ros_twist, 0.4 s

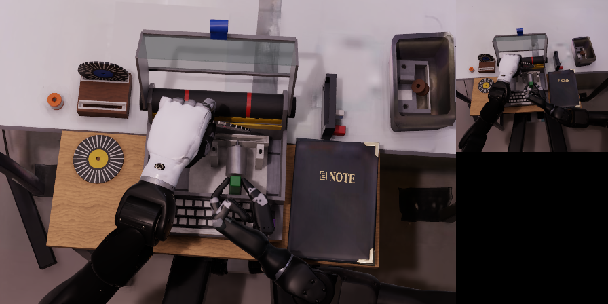R 451 -45 107, 97 3 -25, -1 100 9, 18, tips -28 94 160, -33 136 174, -34 100 113, -51 109 108, -69 116 101. L 537 -9 167, 36 -44 -82, 85 -20 48, 3, tips -11 118 149, -9 153 144, 8 124 97, 22 122 94, 44 125 93. Camera 157 -28 1267, 28 -1 -96, -2 -100 0

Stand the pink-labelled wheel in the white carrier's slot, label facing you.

right_twist: {linear: {x: 0.000, y: 0.000, z: 0.000}, angular: {x: 0.00, y: 0.00, z: 0.00}}
right_gripper: {position: 0.000}
right_thumb: {thumb_x: 0.000, thumb_y: 0.000, thumb_z: 0.000}
right_index: {index_x: 0.000, index_y: 0.000, index_z: 0.000}
right_middle: {middle_x: 0.000, middle_y: 0.000, middle_z: 0.000}
right_ring: {ring_x: 0.000, ring_y: 0.000, ring_z: 0.000}
right_little: {little_x: 0.000, little_y: 0.000, little_z: 0.000}
left_twist: {linear: {x: 0.016, y: -0.027, z: -0.003}, angular: {x: 0.20, y: 0.26, z: 0.17}}
left_gripper: {position: 0.000}
left_thumb: {thumb_x: 0.000, thumb_y: 0.000, thumb_z: 0.000}
left_index: {index_x: 0.000, index_y: 0.000, index_z: 0.000}
left_middle: {middle_x: 0.000, middle_y: 0.000, middle_z: 0.000}
left_ring: {ring_x: 0.000, ring_y: 0.000, ring_z: 0.000}
left_little: {little_x: 0.000, little_y: 0.000, little_z: 0.000}
